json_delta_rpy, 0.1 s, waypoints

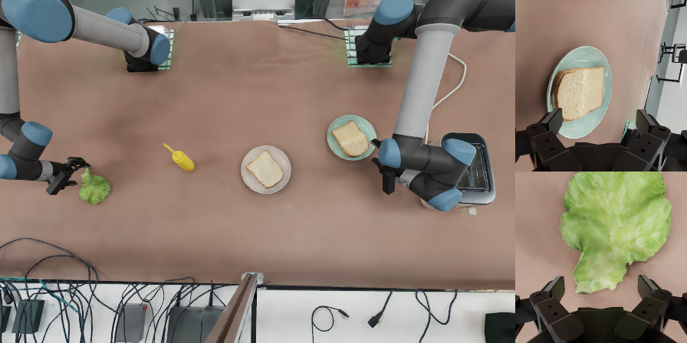R 561 -727 36, -15 14 -98, 72 -66 -20, 85. L 521 429 133, -71 -40 -58, -51 -28 82, 85. Camera 824 43 1046, -25 -4 -97, 1 100 -4

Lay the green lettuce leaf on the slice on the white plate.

{"right": {"position": {"x": -2.7, "y": 1.3, "z": -12.4}, "rotation": {"roll": 0.3, "pitch": 0.1, "yaw": -0.7}, "grip": 0.53}, "left": {"position": {"x": 0.2, "y": 0.0, "z": 0.7}, "rotation": {"roll": -0.1, "pitch": 0.0, "yaw": -0.2}}}
